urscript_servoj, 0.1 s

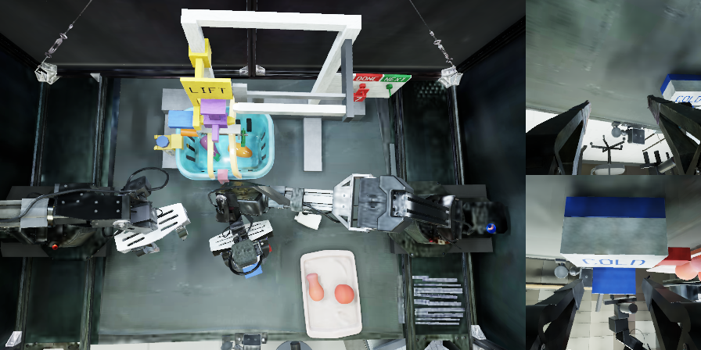R joints -7 45 -20 50 92 -126, -107 5 76, -79 -24 -56, 30 -95 -2, 59. L joints 3 -15 40 -18 59 -104, -45 194 143, -28 -14 -95, 43 -90 1, 59. Camera 1 -1 899, 14 -3 -99, 0 -100 3
servoj([-0.1238, 0.7930, -0.3433, 0.8675, 1.6048, -2.1957]) # right
rq_move(6) # right
servoj([0.0467, -0.2691, 0.7041, -0.3164, 1.0283, -1.8212]) # left
rq_move(6) # left

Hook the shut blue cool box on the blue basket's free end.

servoj([-0.1090, 0.8067, -0.3232, 0.8923, 1.6000, -2.2081]) # right
rq_move(2) # right
rq_move(2) # left
